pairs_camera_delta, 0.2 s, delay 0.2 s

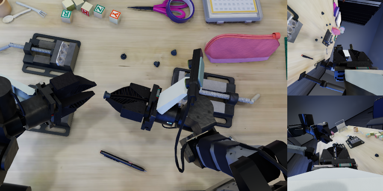R -74 2 700, -96 -28 -1, 20 -69 69, 8. L -124 -18 670, 75 -39 54, 23 -60 -76, 32. Camera 859, 7 -33 -94

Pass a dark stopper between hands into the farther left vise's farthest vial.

R: position x=-4 y=-4 z=-18 rotation rx=+2.7 ry=-2.8 rz=+0.3 grip=-8 | L: position x=+8 y=+8 z=+8 rotation rx=-1.6 ry=+1.4 rz=+1.0 grip=-1
